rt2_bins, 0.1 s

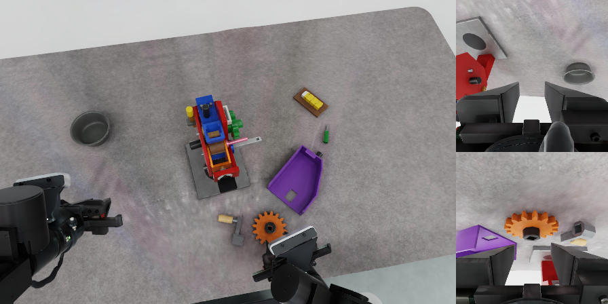R 219 -123 54, 69 13 -71, -18 98 0, 44. L 324 215 208, 55 -22 -80, 19 97 -14, 30. Camera 162 1 748, 38 -6 -92, -16 -99 0

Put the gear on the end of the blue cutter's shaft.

0 132 129 124 127 128 128 130 128 128 128 128 128 128 169
